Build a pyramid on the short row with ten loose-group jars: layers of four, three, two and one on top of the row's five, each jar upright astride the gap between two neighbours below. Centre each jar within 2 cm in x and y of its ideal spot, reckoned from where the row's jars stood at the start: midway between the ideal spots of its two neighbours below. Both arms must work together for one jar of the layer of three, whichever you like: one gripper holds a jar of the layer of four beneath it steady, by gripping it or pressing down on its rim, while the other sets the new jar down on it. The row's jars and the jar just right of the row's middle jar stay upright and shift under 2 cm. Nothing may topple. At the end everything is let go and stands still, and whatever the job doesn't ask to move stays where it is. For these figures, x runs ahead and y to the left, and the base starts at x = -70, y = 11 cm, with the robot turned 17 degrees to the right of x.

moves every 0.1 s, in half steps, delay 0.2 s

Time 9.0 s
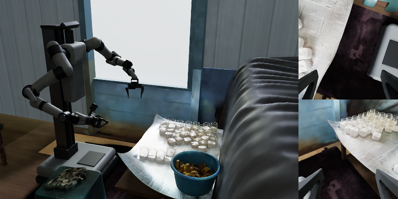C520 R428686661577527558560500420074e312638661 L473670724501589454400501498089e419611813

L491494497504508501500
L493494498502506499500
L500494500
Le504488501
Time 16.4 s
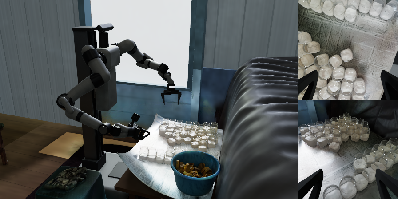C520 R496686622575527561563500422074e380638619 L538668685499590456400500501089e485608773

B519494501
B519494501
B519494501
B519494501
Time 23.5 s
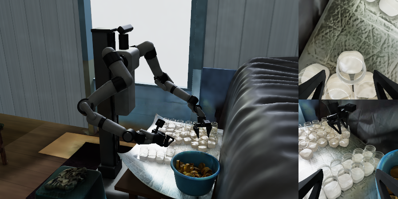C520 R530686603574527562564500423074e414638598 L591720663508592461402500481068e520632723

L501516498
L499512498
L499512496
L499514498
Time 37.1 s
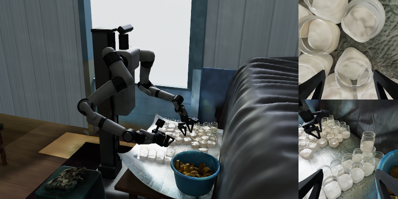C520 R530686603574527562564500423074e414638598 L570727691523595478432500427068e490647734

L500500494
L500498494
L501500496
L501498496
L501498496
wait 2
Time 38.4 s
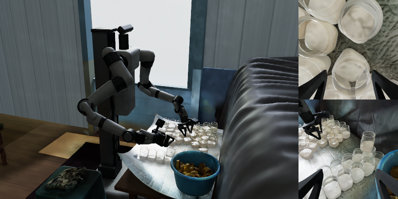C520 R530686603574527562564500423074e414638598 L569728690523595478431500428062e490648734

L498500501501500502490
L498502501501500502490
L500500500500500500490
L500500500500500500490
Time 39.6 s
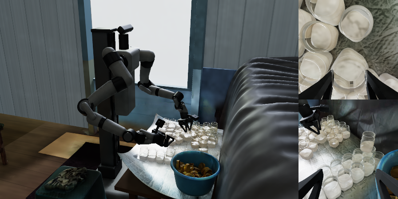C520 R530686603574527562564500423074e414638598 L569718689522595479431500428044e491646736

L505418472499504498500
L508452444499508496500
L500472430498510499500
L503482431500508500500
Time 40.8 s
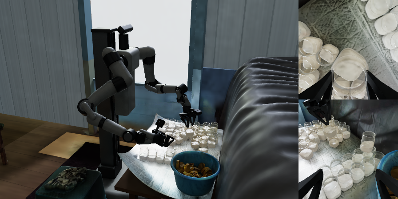C520 R530686603574527562564500423074e414638598 L568699661518595476423499437044e504644726

L505500441501506498500
L504498420499508498500
L508490442497506497500
L512494449498506494500e523486471
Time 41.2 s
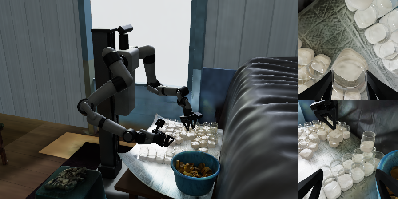C520 R530686603574527562564500423074e414638598 L567700650517596476420499440044e507644718

L505504439499508496500e525484462
L499504424498508499500
L501494442496506499500
L505498455497504497500
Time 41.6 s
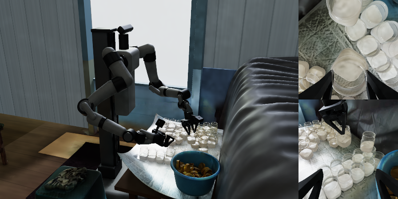C520 R530686603574527562564500423074e414638598 L567701639516596476417500444044e511642711

L504506460499504496500
L500510461
L500502467499504498500e514486482
L510504483e516484492
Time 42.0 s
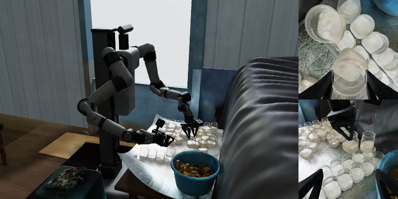C520 R530686603574527562564500423074e414638598 L566703631515595474416499446044e513640704

L514508490
L513506494
L509504494
L511504493
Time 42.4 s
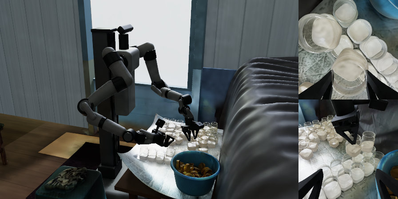C520 R530686603574527562564500423074e414638598 L567705628515596475415500447044e515639701

L509508494
L507504494
L507502494
L506504492
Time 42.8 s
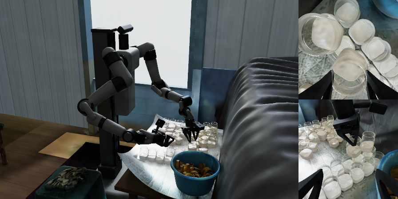C520 R530686603574527562564500423074e414638598 L568707628516596475415500447044e515638701

L505504495
hold
hold
hold
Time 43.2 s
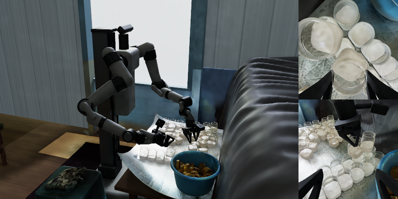C520 R530686603574527562564500423074e414638598 L568708627516595474415500447044e516638700

L501500502499500498525
L501500502500500500525
L499480498498500501516
L501460498
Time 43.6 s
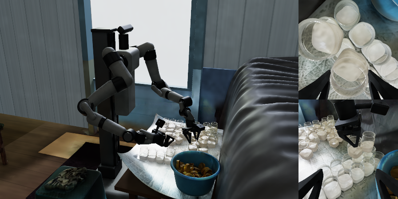C520 R530686603574527562564500423074e414638598 L569708627516595474415500448059e516638700

L497446513498496499500
L497440530497490497500
L505464557495484497500
L500496572496480499500
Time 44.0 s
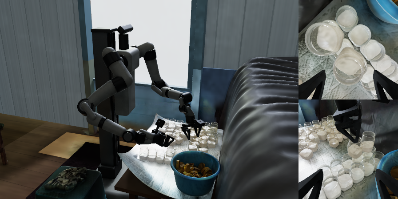C520 R530686603574527562564500423074e414638598 L569699627518594473415501447068e515639703

L499508575498480499500
L499510568498482499500
L507508566495482497500e466518542
L512510567495482497500
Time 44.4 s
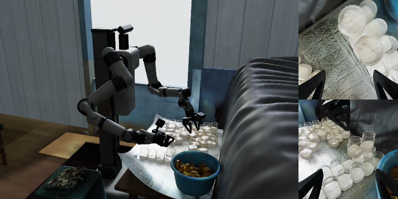C520 R530686603574527562564500423074e414638598 L571696640525593472423501436068e508644711

L511514565495482497500
L513518563495482495500
L512520561495482495500
L509528558495482495500
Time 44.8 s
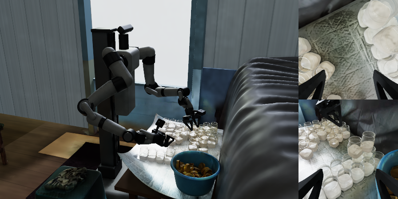C520 R530686603574527562564500423074e414638598 L575698654531591472433500426068e502647717

L510534555495480495500
L510534553497482495500
L507542544497484495500
L505544534497484495500e463518485
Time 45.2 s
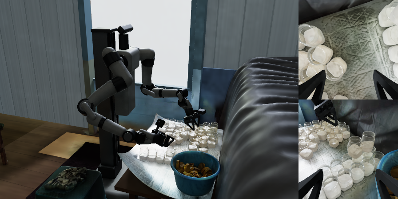C520 R530686603574527562564500423074e414638598 L579703665538589474443500418068e496650721

L502546531499484498500e465518478
L498538515496488499500
L500520506496494499500
L500518506498494499500
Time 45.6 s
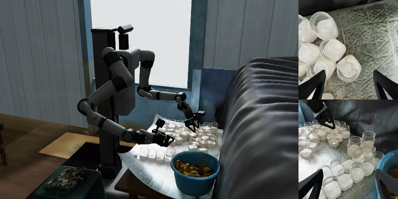C520 R530686603574527562564500423074e414638598 L581711673544587478453502412068e490652720

L501518504498494499500
L497520503499494498500
L497518503499494498500e484508479
L499516502e484508477
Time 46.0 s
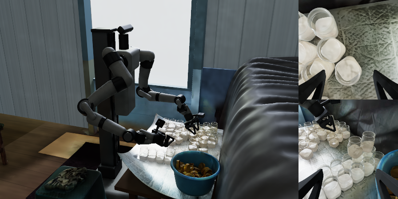C520 R530686603574527562564500423074e414638598 L581715674546586477456500410068e488653718

L498516499498496501500
L498516499498494499500
L498512501
L495508503
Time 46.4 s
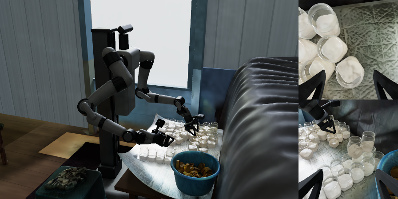C520 R530686603574527562564500423074e414638598 L582717674548585479458501409068e486654715

L497502505
L501500504
hold
hold
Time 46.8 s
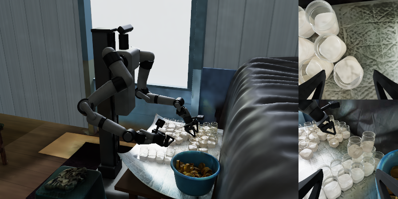C520 R530686603574527562564500423074e414638598 L581719674548585479459500409068e486655715

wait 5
L498510501500500500496
L496522501
L494530502
L494526502
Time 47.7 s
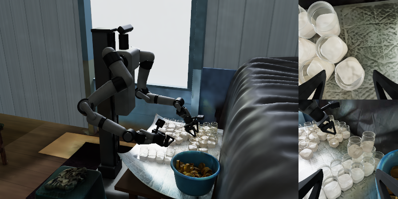C520 R530686603574527562564500423074e414638598 L582720674549585479460500408065e485655714

L498520499
L499514498
L499512498
L502512499
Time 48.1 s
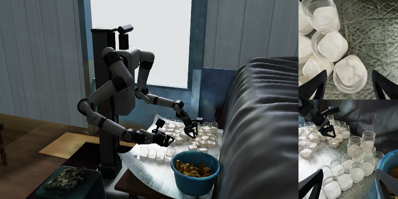C520 R530686603574527562564500423074e414638598 L581724675549585480460501408064e485655714

L502514499
L501512498
L503504495
L505498497
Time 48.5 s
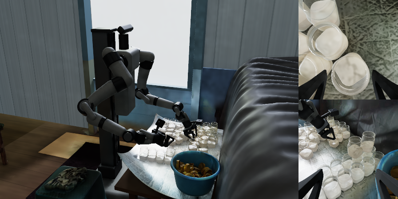C520 R530686603574527562564500423074e414638598 L580728675548585480460501408064e485655713

L505498497
L505498497
L503498497
L505496497
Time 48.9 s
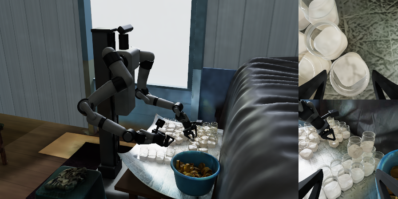C520 R530686603574527562564500423074e414638598 L580728675548585480460501408064e486655713

L504496499
hold
hold
hold
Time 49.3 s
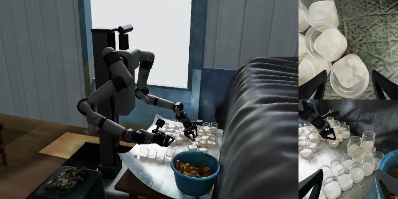C520 R530686603574527562564500423074e414638598 L580728675548585480460501408064e486655713

L500500500500500500495
L500500500500500500495
L500500500501500502490
L500500500500500500490
L500502500500500500490
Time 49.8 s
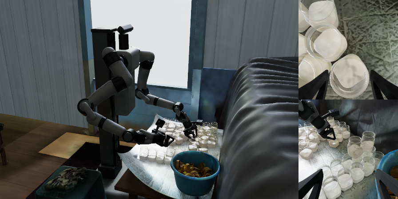C520 R530686603574527562564500423074e414638598 L580728675548585479460501408057e486655713

L498502501500500500490
L498502501500500500490
L498502501500500500490
L498502501500500500495
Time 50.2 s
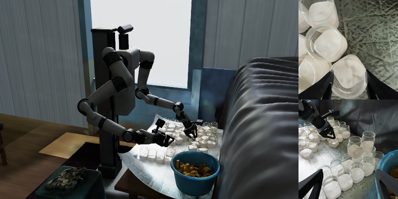C520 R530686603574527562564500423074e414638598 L581728675548585479460501408045e486655713

L500500500500500500495
L497482495500502500495
L492464494500504500505
L480444478500510500500
